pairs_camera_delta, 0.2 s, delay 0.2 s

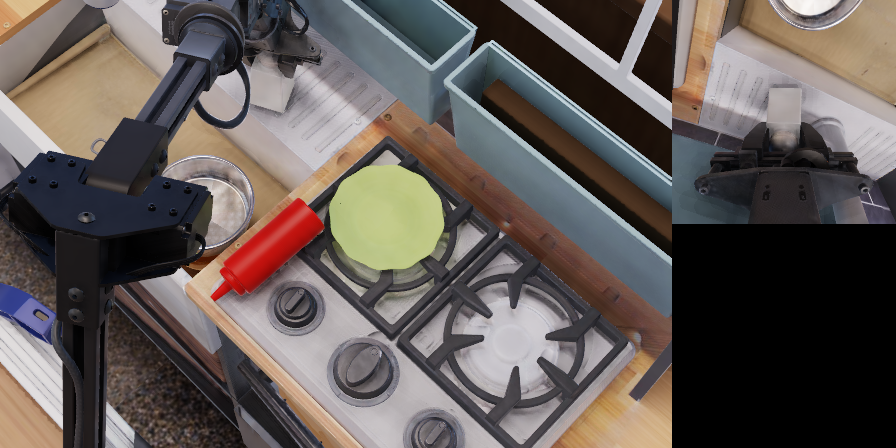R -57 -149 953, 9 15 98, -95 -29 13, 29. Camera 841, 0 -44 -90

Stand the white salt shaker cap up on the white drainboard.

position x=-4 y=-2 z=+1 rotation rx=+0.9 ry=+0.0 rz=-0.6 grip=+22
